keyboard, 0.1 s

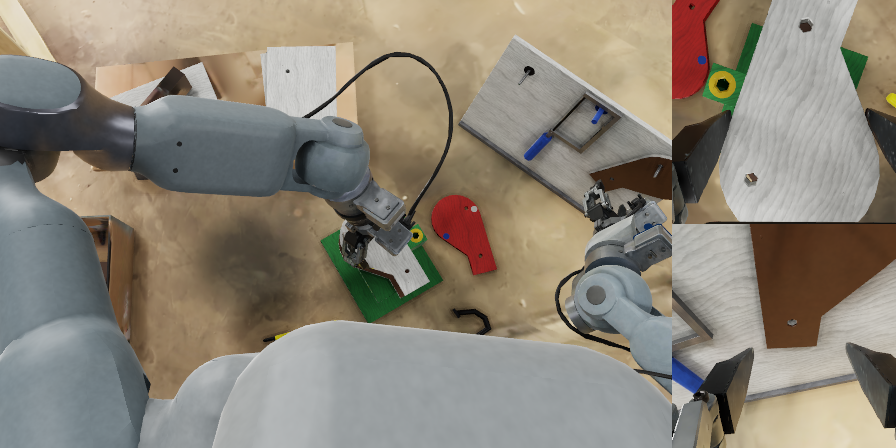R 485 1027 258, 34 66 66, 70 28 -65, 62. L 81 1006 160, 30 92 -25, -64 0 -77, 85. Camera 1190, 0 98 20, 100 0 0

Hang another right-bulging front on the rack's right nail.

L> x40
